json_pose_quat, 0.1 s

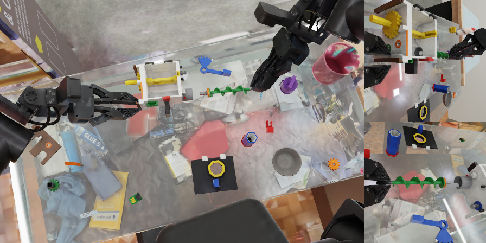R 392 -234 58, -37 54 -75, 85 -12 -51, 7. L 412 89 66, -12 -86 -50, -99 14 0, 16. Camera 167 23 961, 20 -5 -98, -24 -97 0
{"right": {"position": [0.392, -0.234, 0.058], "rotation": [0.351, -0.750, -0.561, -0.014], "gripper": 0.007}, "left": {"position": [0.412, 0.089, 0.066], "rotation": [0.378, 0.567, -0.653, 0.330], "gripper": 0.016}}

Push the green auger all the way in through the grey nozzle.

{"right": {"rotation": [0.351, -0.750, -0.561, -0.015], "gripper": 0.000}, "left": {"position": [0.412, 0.085, 0.063], "rotation": [0.377, 0.568, -0.653, 0.330]}}
